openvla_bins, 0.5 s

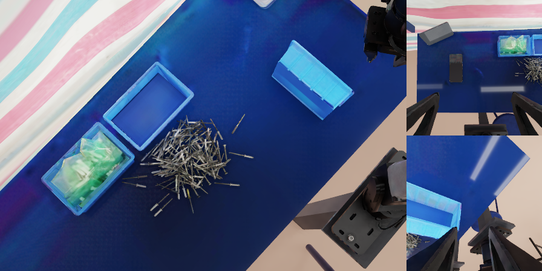R 307 -132 860, 3 39 92, 97 20 -11, 39. L -223 247 605, -36 -15 92, 69 -70 15, 90. Camera 959, 0 -19 -98

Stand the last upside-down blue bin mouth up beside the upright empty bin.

134 131 142 110 120 193 108 128 128 128 128 128 128 255
